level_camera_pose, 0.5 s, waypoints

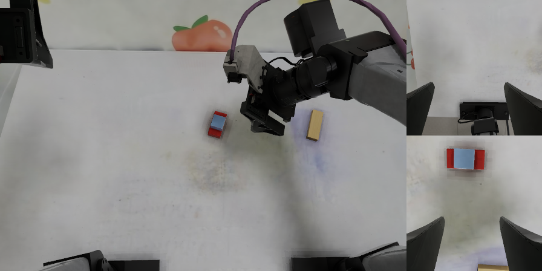R 115 527 254, -55 82 13, 25 1 97, 69. L -232 287 213, -1 86 50, 100 1 1, 87. Camera 614, 1 93 36, 100 -1 0
R529632314445582513525501597069 L442572303499586550600501501087

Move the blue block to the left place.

R513634315450586514530502595068
